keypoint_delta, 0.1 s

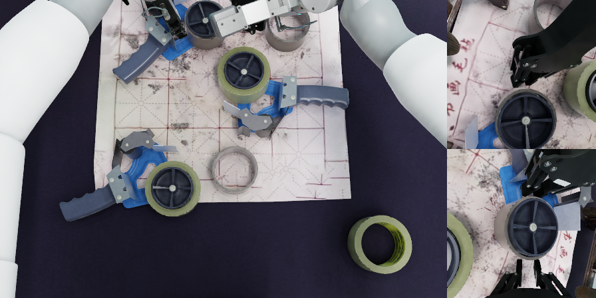R 8 790 437, -56 78 27, -32 -50 81, 16. L -96 784 403, 21 98 -5, 37 -12 -92, 15. Camera 828, -1 98 20, 100 1 0

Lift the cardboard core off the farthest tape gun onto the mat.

R490501496498498502501503495 L509501503501500499501500499
